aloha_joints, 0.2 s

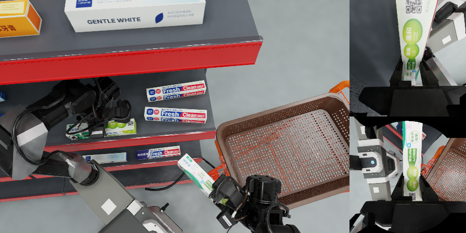R joints 40 101 -86 49 17 -42, 243 -81 47, 2 49 -87, 100 -9 -3, 34. L joints 7 84 -65 73 -5 52, 161 349 30, 0 0 -100, -67 -74 0, 34. Camera 121 -5 749, 30 26 -92, 66 -75 0
[0.115, 1.467, -1.136, 1.271, -0.082, 0.904, 0.32, 0.700, 1.758, -1.507, 0.860, 0.294, -0.729, 0.32]

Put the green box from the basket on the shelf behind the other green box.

[0.115, 1.467, -1.136, 1.271, -0.082, 0.904, 0.21, 0.706, 1.744, -1.507, 0.850, 0.290, -0.725, 0.22]
